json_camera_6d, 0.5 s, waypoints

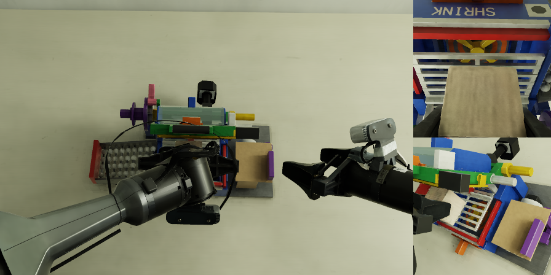R 165 39 680, -69 -21 70, 73 -17 66, 99. L -33 42 768, -4 -6 100, -100 -3 -5, 49. Camera 849, 4 -42 -91
{"right": {"position": [0.165, 0.039, 0.680], "rotation": [0.021, -0.961, -0.274, 0.727, -0.173, 0.665], "gripper": 0.099}, "left": {"position": [-0.033, 0.042, 0.768], "rotation": [-0.030, 0.998, 0.055, -0.999, -0.028, -0.046], "gripper": 0.049}}

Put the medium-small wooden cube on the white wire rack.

{"right": {"position": [0.165, 0.038, 0.680], "rotation": [0.026, -0.960, -0.278, 0.728, -0.173, 0.664], "gripper": 0.100}, "left": {"position": [-0.029, 0.033, 0.777], "rotation": [-0.025, 0.997, 0.072, -0.999, -0.023, -0.033], "gripper": 0.007}}
